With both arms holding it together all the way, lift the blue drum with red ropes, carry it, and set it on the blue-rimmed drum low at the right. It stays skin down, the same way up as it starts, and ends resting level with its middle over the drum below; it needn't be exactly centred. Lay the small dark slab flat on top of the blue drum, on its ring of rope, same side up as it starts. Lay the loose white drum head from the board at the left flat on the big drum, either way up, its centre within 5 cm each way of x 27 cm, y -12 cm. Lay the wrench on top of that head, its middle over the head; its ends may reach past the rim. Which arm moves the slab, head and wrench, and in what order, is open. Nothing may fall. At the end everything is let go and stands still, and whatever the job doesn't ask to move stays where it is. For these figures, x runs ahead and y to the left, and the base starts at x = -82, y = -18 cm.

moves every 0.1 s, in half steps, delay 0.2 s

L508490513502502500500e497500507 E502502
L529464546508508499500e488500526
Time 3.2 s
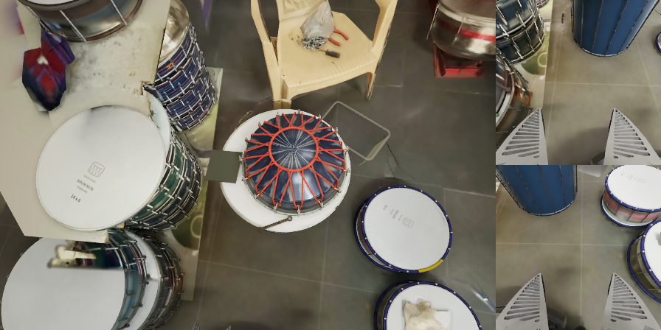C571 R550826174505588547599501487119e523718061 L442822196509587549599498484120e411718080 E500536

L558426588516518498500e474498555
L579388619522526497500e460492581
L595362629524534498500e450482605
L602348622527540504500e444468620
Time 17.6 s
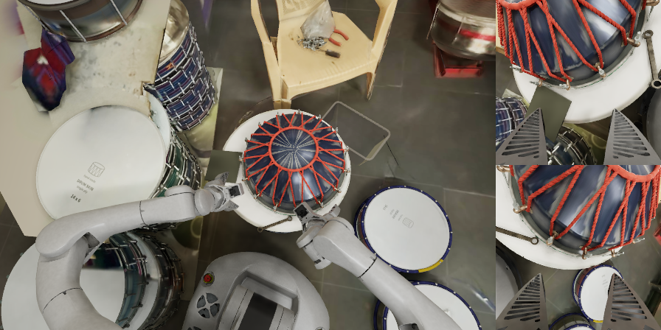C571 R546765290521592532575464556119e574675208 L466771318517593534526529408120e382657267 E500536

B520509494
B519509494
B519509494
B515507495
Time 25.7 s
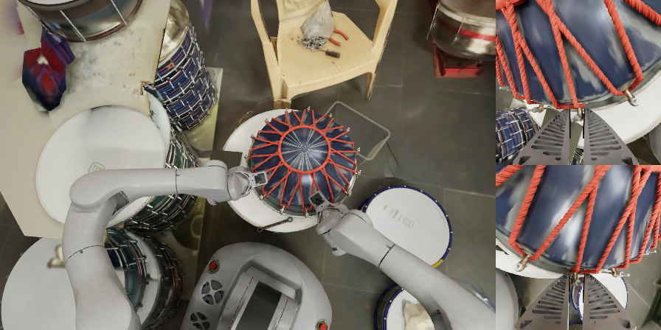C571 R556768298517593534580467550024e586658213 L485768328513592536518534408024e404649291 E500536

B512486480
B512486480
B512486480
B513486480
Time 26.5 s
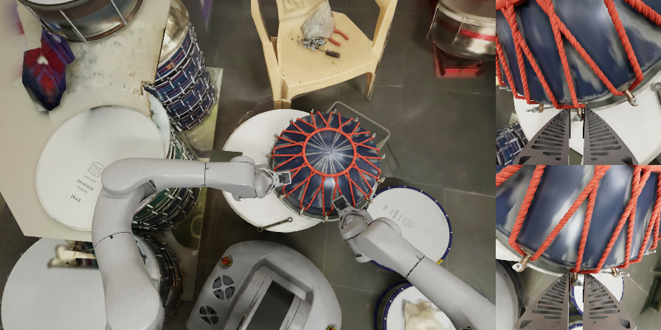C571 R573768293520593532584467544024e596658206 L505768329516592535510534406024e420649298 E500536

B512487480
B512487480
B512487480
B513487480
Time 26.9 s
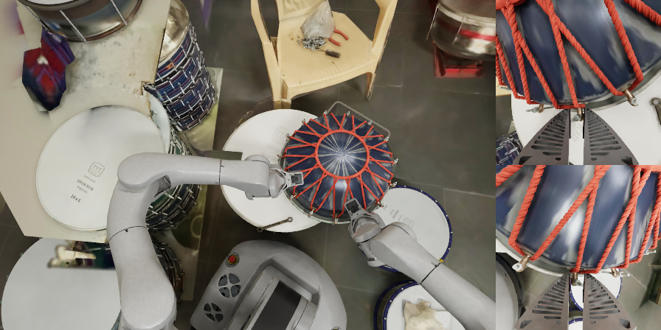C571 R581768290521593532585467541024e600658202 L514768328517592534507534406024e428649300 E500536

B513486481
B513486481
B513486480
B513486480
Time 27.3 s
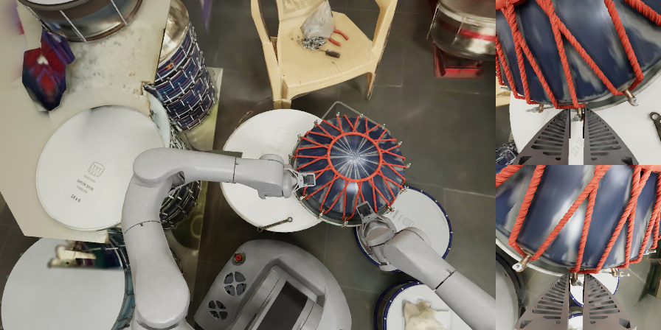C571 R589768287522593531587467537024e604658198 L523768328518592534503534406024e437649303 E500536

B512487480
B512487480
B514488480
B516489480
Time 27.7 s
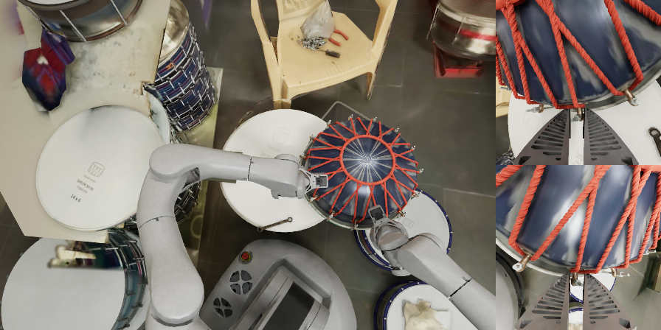C571 R598768283524593530588467533024e610658193 L534768326520592533499534406024e447649306 E500536

B517490480
B518490480
B519491480
B519491480
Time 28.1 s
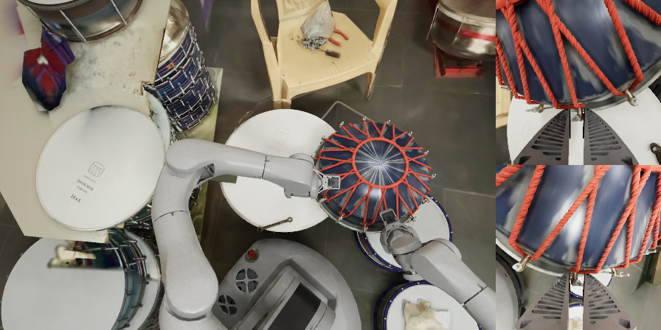C571 R606768279525593529590467530024e614658190 L544768326521592532495534406024e456649309 E500536

B519491480
B519491480
B519491480
B519491480
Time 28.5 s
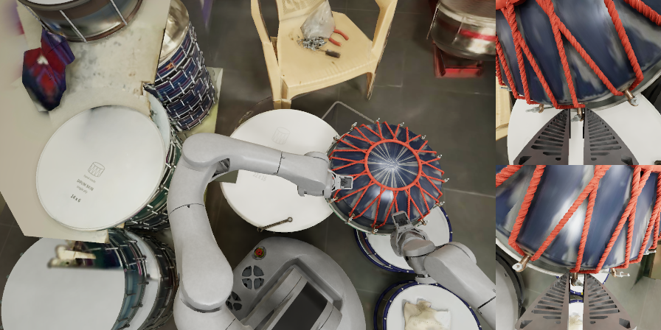C571 R613768277526593528591467526024e618658187 L552768326522592531492534406024e464649312 E500536

B519491481
B519491481
B519491481
B519491480
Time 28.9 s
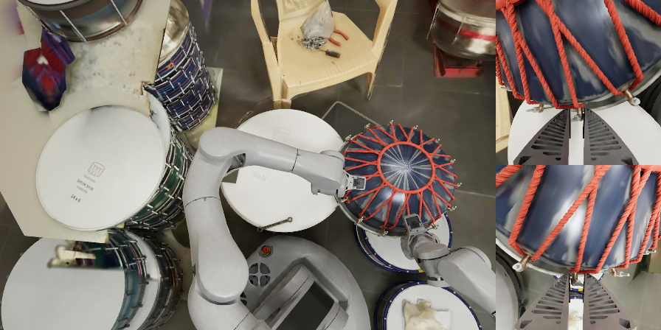C571 R621768274527593527592467523024e622658184 L562768325524592530488534407024e473649315 E500536

B519491480
B520491480
B520491480
B520491480
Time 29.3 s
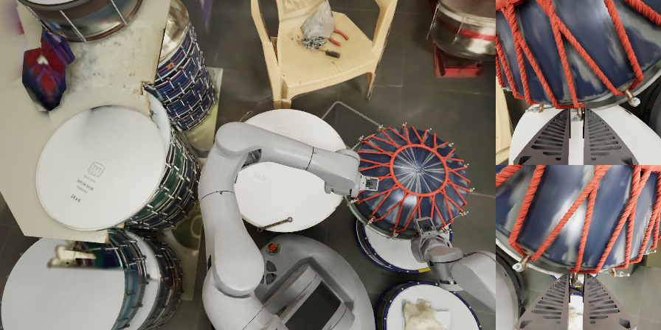C571 R629768271528593525592467519024e626658181 L573768324525592529484534407024e484649318 E500536

B519491480
B519491480
B519491480
B519491480
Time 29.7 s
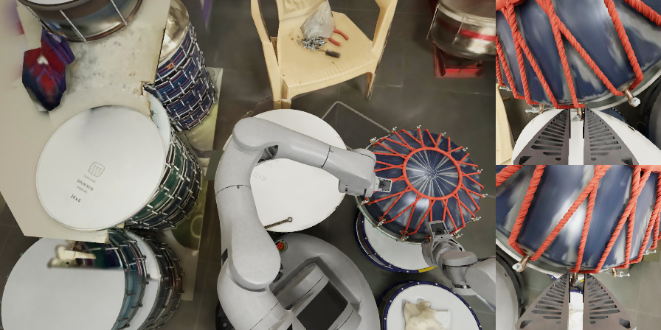C571 R636768268529593524593467515024e630658178 L582768323526592528481534408024e492649320 E500536

B519491480
B519492480
B519492480
B515494486
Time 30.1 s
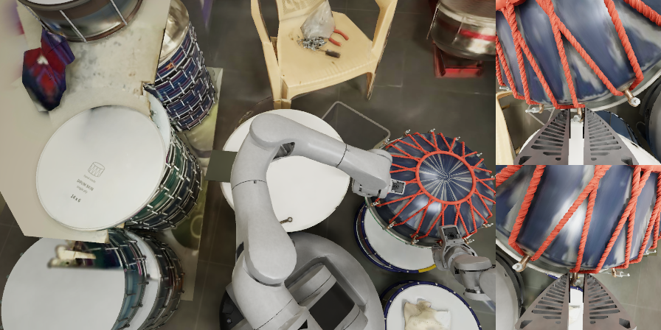C571 R644768264530592523594467511024e634658174 L593768322527592527476534409024e503649323 E500536

B511496492
B507497496
hold
hold
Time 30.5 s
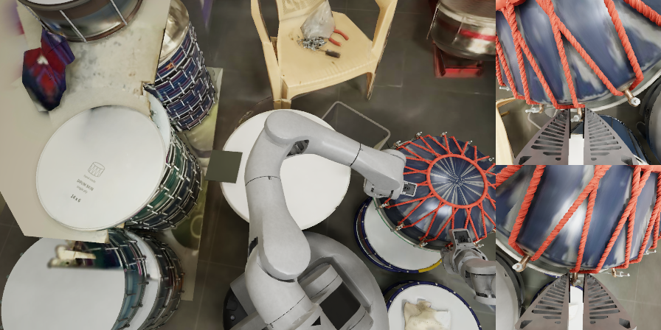C571 R649768262531592522594467509024e636658172 L599768321528592526474534409024e509649324 E500536

hold
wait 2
R500510493 L502508494
R501520488500502500490 L504518491
R499528484 L504526488
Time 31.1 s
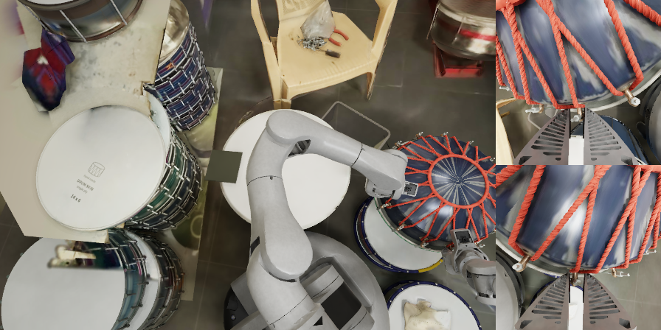C571 R650769261531592522594466509024e637659172 L600768320528592526474534409024e510650324 E500536

R497530483 L501528484
R499530484502502501490 L503526485e519496497
R495530482 L503528485500502500490e521492498
R497530483 L507518490
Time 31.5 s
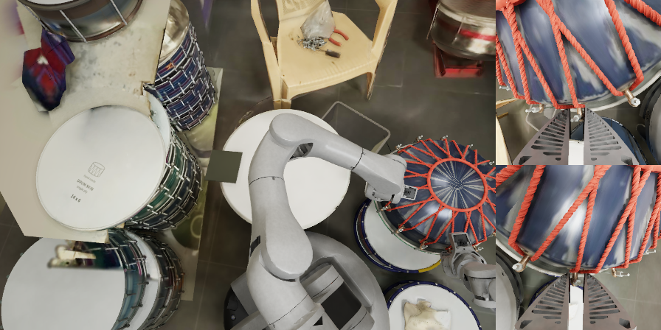C571 R650773259531592522594466508024e637660170 L601773318528592526474534410024e512652323 E500536

R502524487 L510512492
R495528482499504502490 L507518490500502500490
R495532479 L506524487
R496534478 L505526486
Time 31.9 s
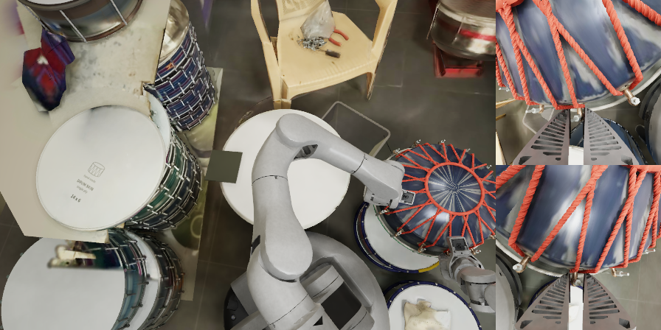C571 R651777257532592523594466507024e636663168 L601778316528592526473534410024e516652323 E500536

R496534478 L505526486
R495534479 L506526487501502498490e516504494
R495534479 L506526487e516504494
R495532482502502501490 L510518492
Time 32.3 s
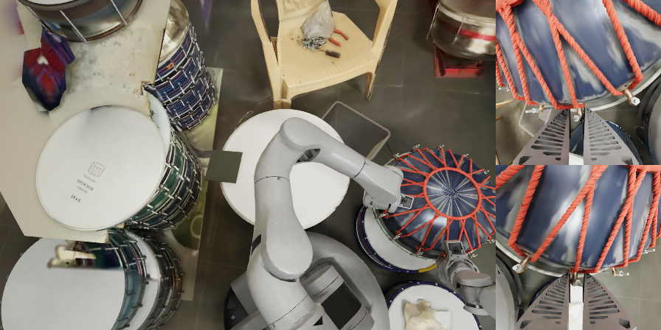C571 R651784254532592522594466506024e636666166 L601785313528593525472533410024e518655322 E500536

R499528487 L511516495
R495532482 L505522489
R494534481499502502490 L505526489500502500490
R494534481 L505526489
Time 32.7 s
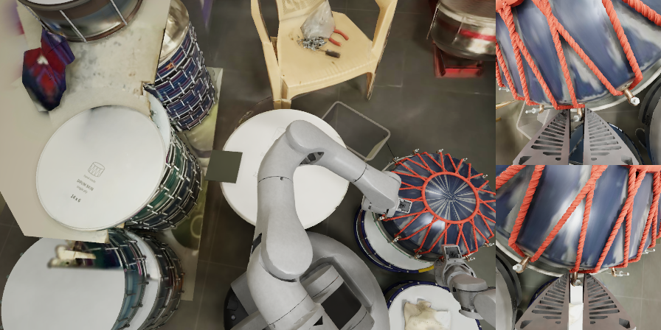C571 R651788252532592523594466505024e635668165 L602788312528592526471534410024e521657321 E500536

R495534479 L505526489
R495536479499502502490 L506526487
R494536481 L505526486
R494536481 L504526488498502499490
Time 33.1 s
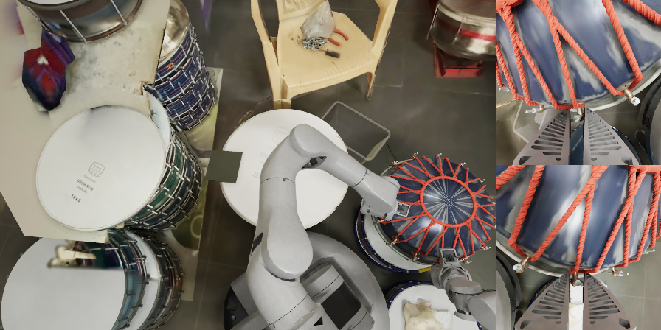C571 R651794250533592523594466504024e634671163 L603794310528592526470534411024e523660319 E500536

R493530483 L504522491
R493530483 L506522492
R493534483499502502490 L506524492
R493536483 L504526491
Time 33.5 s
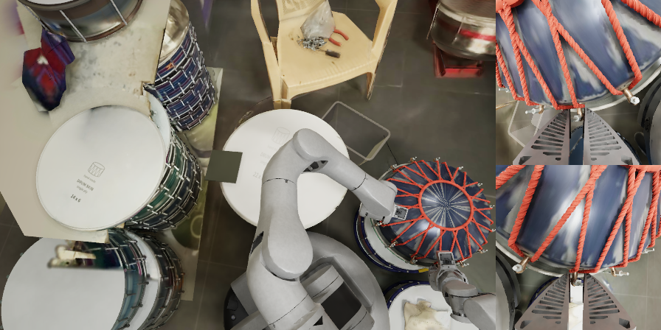C571 R652799247533592523594466503024e633674163 L604799308529592525470534411023e525663317 E500536

R491536481 L502528490501502498490
R491536481 L505528489
R491536481 L504528491
R491536481 L504526491
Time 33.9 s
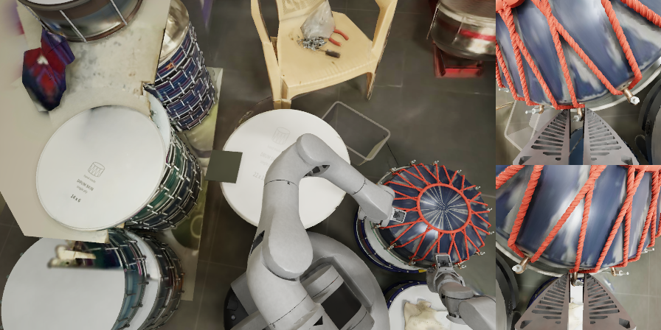C571 R652804246533592522594466502024e631676162 L604804307529592525469534411024e527666316 E500536

R490532483499502502490 L503522492
R489534485 L503524492
R491536484 L505526493
R491536484 L506526492500502500490
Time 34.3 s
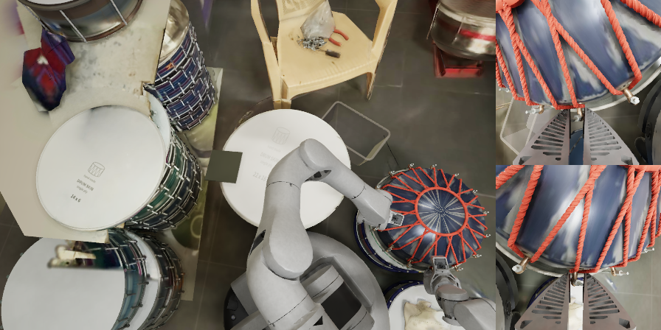C571 R652810244533592522594466501024e630679162 L605810305529592525469534411024e529670313 E500536

R490536483 L504528491
R491536484 L504528491
R491536484 L504528491
R491536484 L503528492
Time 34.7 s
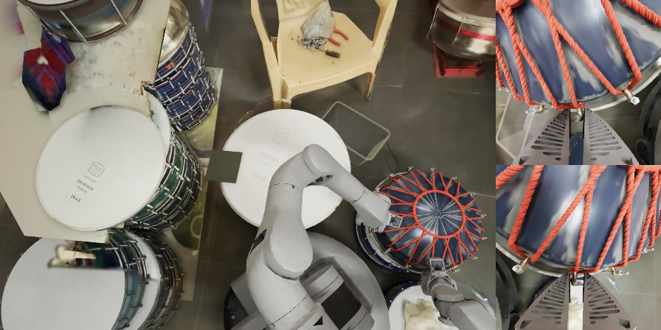C571 R652815243533592522594466501024e628682162 L605815304529592525468534412024e531673311 E500536

R490534483499502502490 L503526492
R491534484 L503526492
R491536484 L503526492
R492536487 L503528492
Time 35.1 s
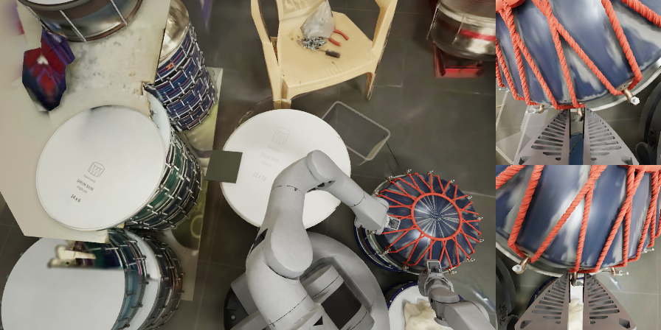C571 R652821241533592522594466500024e626685163 L606821303529592525468534412024e533676308 E500536

R490536486 L503528492500502500490
R490536486 L503528492
R490536486 L503528492
R490536486 L503528492
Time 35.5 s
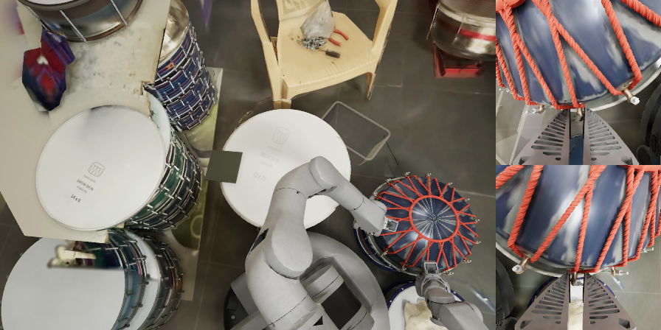C571 R652826240533592522594466499024e624688163 L606826302529592525467534412024e535679305 E500536

R490534486 L501526491
R491534489 L502526494
R491534489 L502528494
R489536488 L502528494
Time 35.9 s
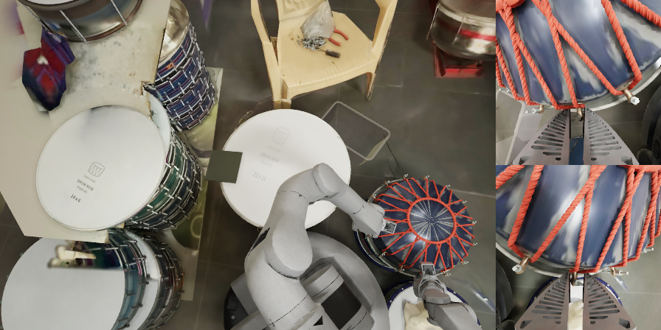C571 R653833239534592522594466499024e620692165 L606833301529592525467534412024e537683301 E500536

R489536488 L502528494
R489536488 L502528494
R489538488 L502530494
R489536488 L502528494
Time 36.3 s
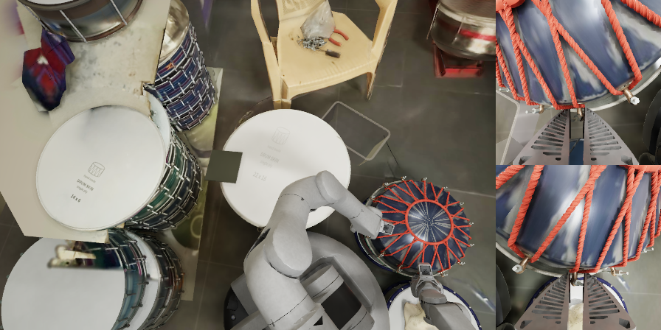C571 R653838239534592522594466499024e617695166 L607838300529592525467534412024e539686297 E500536

R489532488499500502490 L502524494
R490530490 L502522494
R490528490 L501520496
R490526490 L501518496
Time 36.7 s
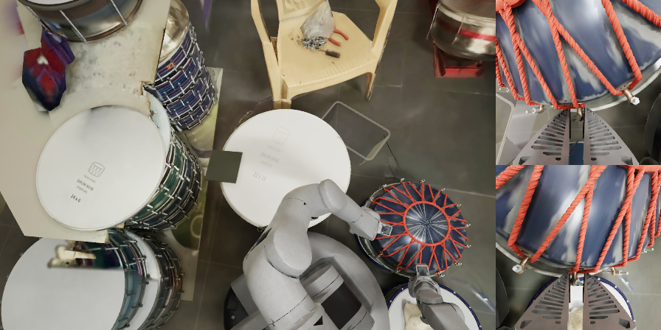C571 R653844238534592522594466499024e613699168 L607844300529592525467534412024e541690292 E500536

R491524489 L503516495
R491522489 L503514495
R491520491 L502514497
R491518491 L502512497
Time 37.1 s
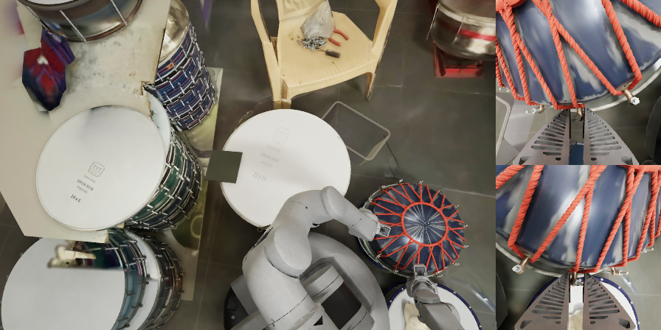C571 R652848238534592522594466499024e609702170 L606847300529592525467534412023e542692288 E500536

R491518491 L502510497
R491516491 L502508497
R491516491 L502508497501502498490
R492514490 L505508496
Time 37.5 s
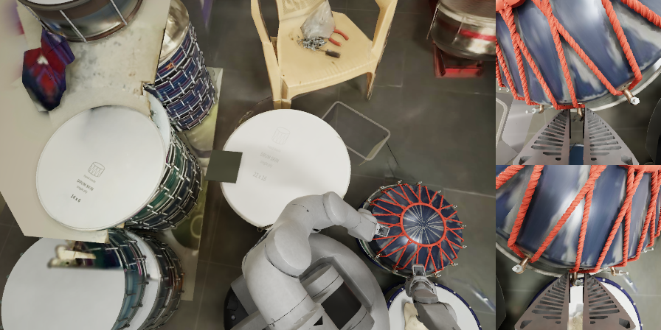C571 R652850238533592522594466499024e606703171 L606850300529592525467534412023e543693285 E500536

R491512491 L504506498
R491512491 L504504498
R490512493 L503504500
R490510493 L504504498
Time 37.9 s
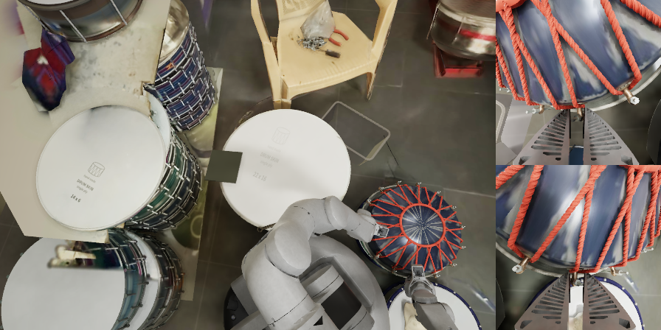C571 R653852237534592522594466499024e604705172 L606851299529592525467534412024e543694282 E500536

R491510491 L504504498
R492510494 L503504500
R492510494 L503504500
R490510493 L503502500
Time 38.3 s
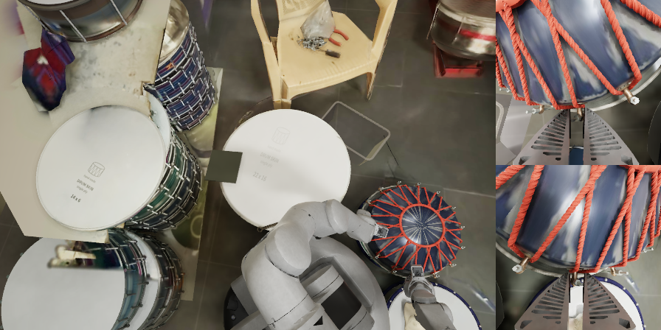C571 R653853237534592522594466499024e602706173 L607853299529592525466534412024e544695279 E500536

R490510493 L503502500
R492510494 L503504500
R492510494 L504504498
R490510493 L504502498
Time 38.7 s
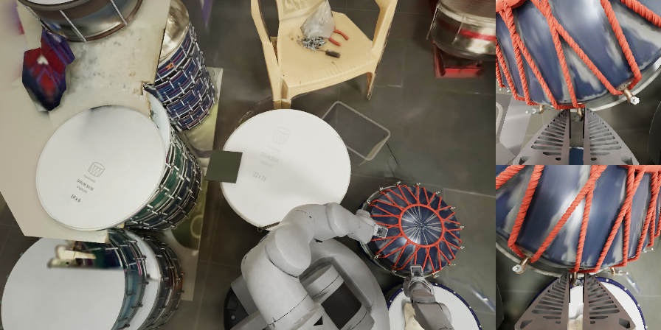C571 R652854237534592522594466499024e599707173 L606854299529592525466534412024e544696277 E500536

R490510493 L503502500
R492506494
R492504494 L504498498
R493504493499500502520 L504498498501500498521
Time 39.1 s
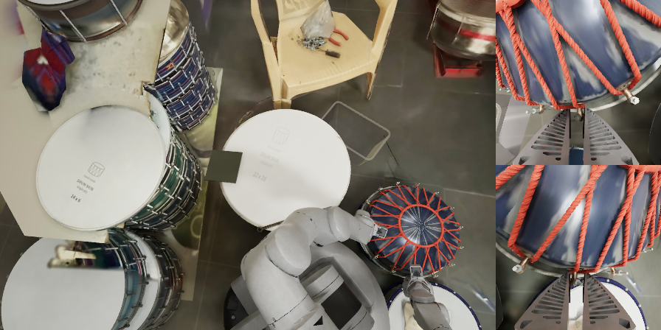C571 R652855237534592522594466499024e597708174 L606855299529592525466534412024e545697275 E500536

R493504493499500502520 L504498501501500498521
R492504494499500502517 L504498498498500499518
R491504491 L494502498
R493504493 L496502499
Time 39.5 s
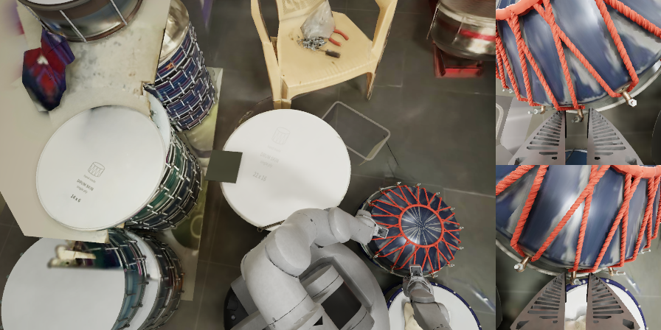C571 R653855237534592522594465499040e597708174 L608854299531592525466535413041e545697274 E500536

R497504493 L496500499
R497502493 L496500499
R493500500 L494500498
hold
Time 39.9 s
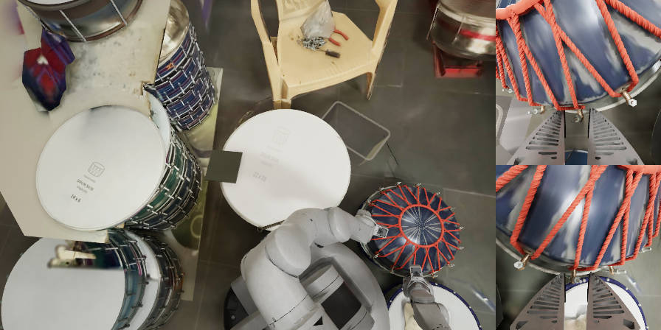C571 R651856237533592522594466500041e596708174 L608854299531592525466535412043e545697275 E500536

R508496499
R507496500
hold
hold
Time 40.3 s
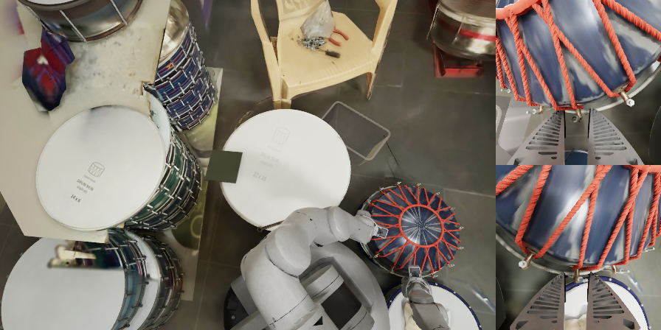C571 R652856236533592521594466499041e597708174 L608854299531592524467534412043e545697275 E500536

R498484499
R500470497
R511440491
R513416492
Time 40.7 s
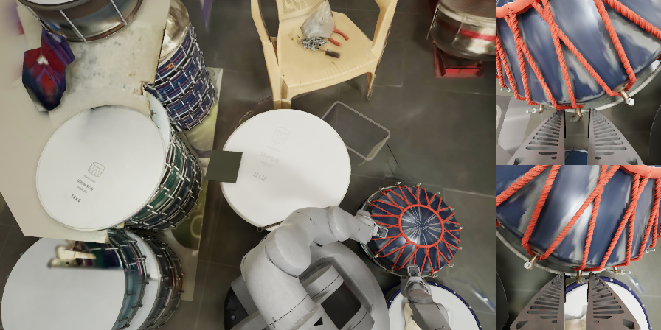C571 R650853237532592522594467500041e603704171 L607854299530592524467534412043e545697275 E500536

R516392494
R517380497
R515378496509490509500
R512380494517478517500
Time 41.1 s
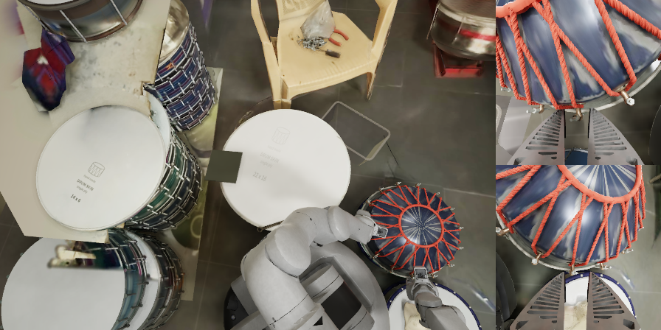C571 R649838236532592521594467500041e618693163 L607854299530592524467534412043e545697275 E500536

R519378494522476518500
R518376498523478519500
R518374498523478519500
R518374498523476519500
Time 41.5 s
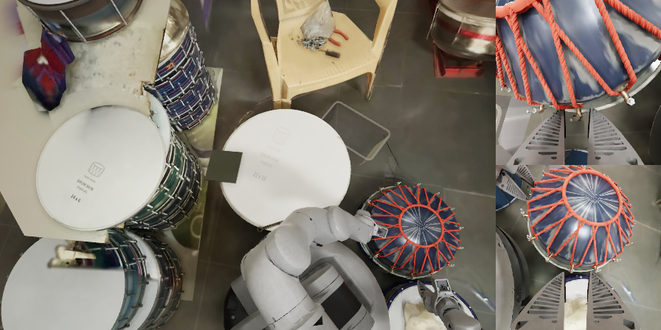C571 R647816234515593534597480512041e630675146 L607854299530592524467534412043e545697275 E500536

R516376499523476519500
R516376499523476519500
R514378498523476519500
R513380495522476518500
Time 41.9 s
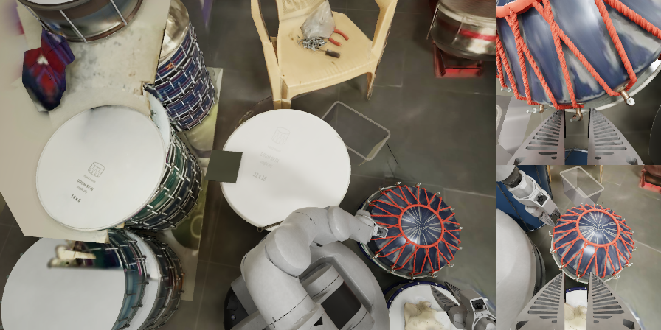C571 R646792233492587549596493528041e631660131 L607854299530592524467534412043e545697275 E500536

R512428496513488509500
R516474501504498501500
R506494502
R505494506
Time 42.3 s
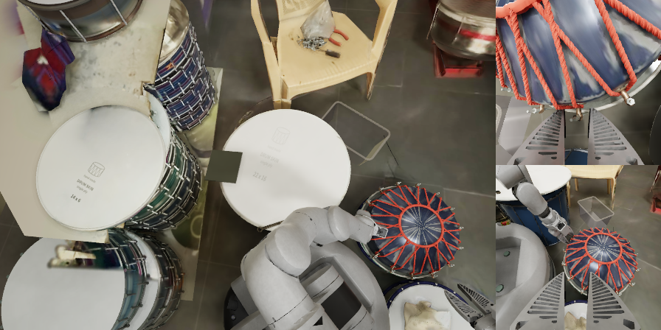C571 R647776231476580556592500539041e629656124 L607854299530592524467534412043e545697275 E500536

R504492508
R504492505
R503496502
R502496501
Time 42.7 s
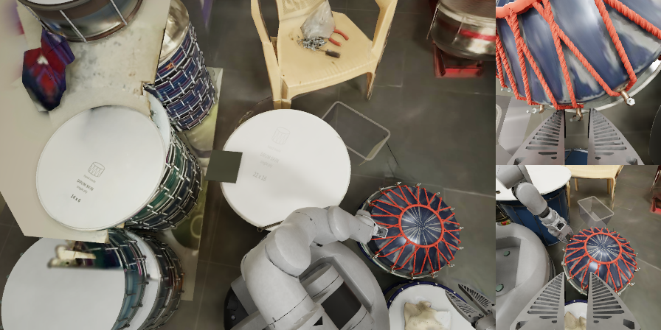C571 R647775231476580556592499540041e629656124 L607854299530592524467534412043e545697275 E500536

hold
hold
L499486502
L497472500
L497442508
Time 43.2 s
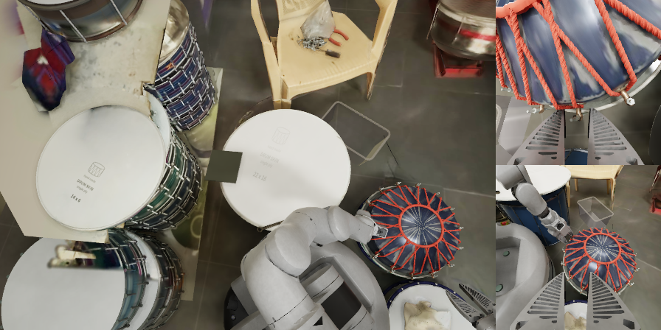C571 R648775232477579556592499540041e629656124 L607854299530592524467534412043e544696277 E500536

L496418509
L496396495494488491508
L494386477487474484508
L487388466484470481500
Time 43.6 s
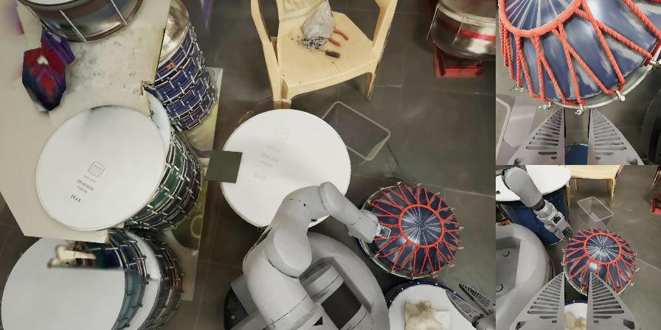C571 R648775232476579556592499540041e629656124 L607839296532592523470533410046e536688296 E500536

L485390462482472480500
L486438478472442478500
L492482497460410477500
L487508501454400478500
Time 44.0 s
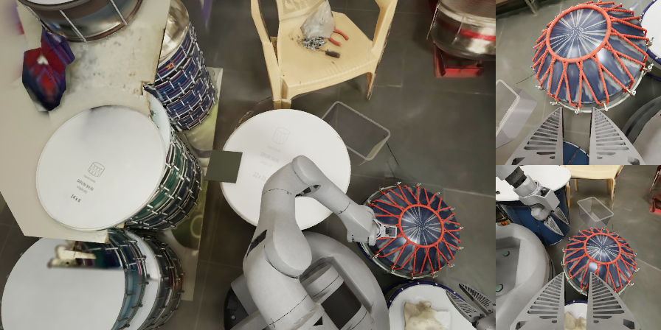C571 R648775232477579556592499540041e629656124 L606819290538590520496524403050e523683308 E500536

L486512495456400476500e427556471
L485512497457398477500e433558463
L478516487453398480500
L486510488454400478500
